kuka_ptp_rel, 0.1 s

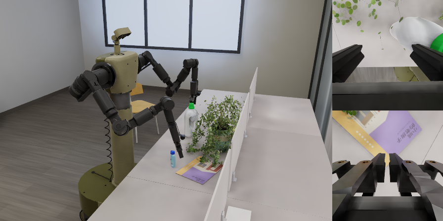R joints -47 77 56 -89 29 102 10, 503 -217 127, 27 7 -96, 43 -90 5, 7. L joints -125 -79 111 -112 -35 138 -40, 405 412 210, -1 -3 -100, 2 -100 3, 78. Camera 941 -1679 958, -32 88 -34, 94 34 0

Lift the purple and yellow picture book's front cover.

R: PTP_REL {A1 -1.33, A2 -0.20, A3 1.58, A4 0.63, A5 -3.12, A6 -2.78, A7 4.70}
R: GRIP(0.0)
